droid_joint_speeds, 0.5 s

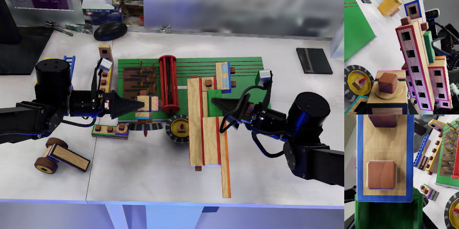R joints 8 103 48 52 -62 60, 392 -91 176, 34 94 -3, 41 -18 -90, 52. L joints -9 104 56 28 69 -30, 390 84 156, 20 -97 -14, -59 -23 77, 31. Camera -10 8 700, 57 0 -82, 7 -100 5

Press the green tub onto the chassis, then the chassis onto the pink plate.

[0.00, 0.21, 0.02, 0.46, -0.05, 0.39, 0.87, -0.05, 0.19, -0.01, 0.76, 0.05, 0.70, 1.00]
